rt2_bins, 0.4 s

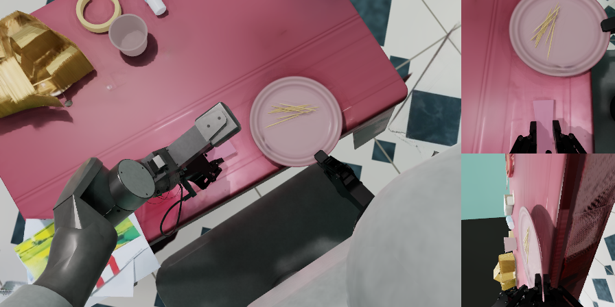R 196 -138 18, 95 12 -30, -30 -3 -95, 2. L 295 12 20, 2 -57 -82, -100 -3 0, 21. Camera 118 89 1017, 16 -10 -98, -54 -84 0

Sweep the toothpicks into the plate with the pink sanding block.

0 133 129 127 131 133 120 255 128 128 128 128 128 128 217
